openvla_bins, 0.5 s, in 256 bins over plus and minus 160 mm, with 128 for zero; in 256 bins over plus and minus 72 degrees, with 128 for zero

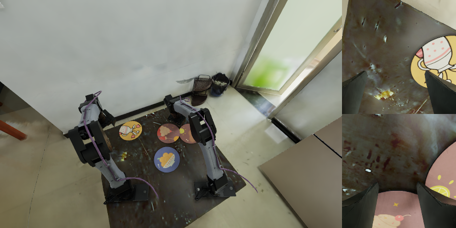R 40 66 977, 22 34 91, 81 45 -37, 57. L -402 97 841, -24 45 86, 61 -62 49, 86. Camera 827, 1 -62 -79

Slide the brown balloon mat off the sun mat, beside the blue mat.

117 136 124 128 128 129 200 128 128 128 128 128 128 251
